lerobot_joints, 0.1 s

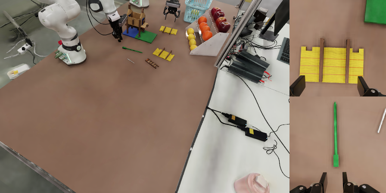R joints -7 -52 91 -164 79 143 3, 202 -234 81, 26 4 -96, 20 -98 1, 28. L joints -5 13 -25 -140 -9 158 58, 438 250 91, 3 -20 -98, -98 -19 1, 89. Camera 861 -1141 862, -23 53 -82, 88 47 6
{"right_j1.pos": -6.6, "right_j2.pos": -52.3, "right_j3.pos": 91.5, "right_j4.pos": -163.9, "right_j5.pos": 78.8, "right_j6.pos": 142.6, "right_j7.pos": 3.3, "right_grip.pos": 31, "left_j1.pos": -5.5, "left_j2.pos": 12.5, "left_j3.pos": -25.2, "left_j4.pos": -139.9, "left_j5.pos": -9.1, "left_j6.pos": 157.6, "left_j7.pos": 58.1, "left_grip.pos": 100}

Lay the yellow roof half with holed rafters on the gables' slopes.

{"right_j1.pos": -6.6, "right_j2.pos": -53.0, "right_j3.pos": 91.5, "right_j4.pos": -163.9, "right_j5.pos": 79.2, "right_j6.pos": 141.9, "right_j7.pos": 3.2, "right_grip.pos": 31, "left_j1.pos": -5.6, "left_j2.pos": 14.0, "left_j3.pos": -25.2, "left_j4.pos": -140.2, "left_j5.pos": -7.9, "left_j6.pos": 159.7, "left_j7.pos": 59.2, "left_grip.pos": 100}
